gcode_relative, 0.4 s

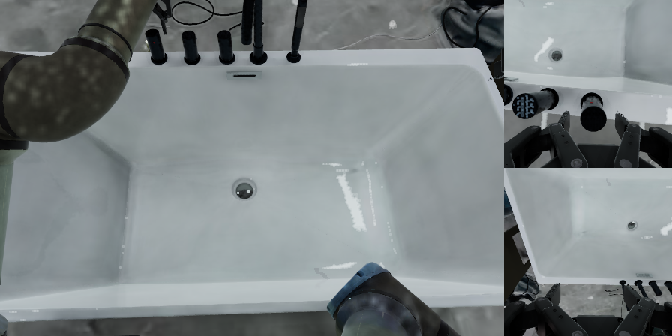R 376 -376 977, 48 -2 -88, 0 100 -2, 88. L 832 250 656, -14 -3 -99, -7 100 -2, 66. Camera 73 7 1309, 45 -3 -89, -3 -100 1

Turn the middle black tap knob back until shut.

T2 G91 G1 X-2.4 Y-20.6 Z6.5 A0.5 B-1.1 C0.0 S65.5
